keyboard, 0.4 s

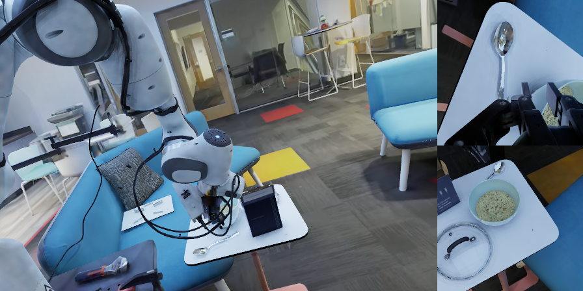R -173 488 739, -34 87 36, -39 -47 79, 21. Camera 601, -9 32 94, 96 28 0

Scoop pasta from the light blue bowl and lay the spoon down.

> f1
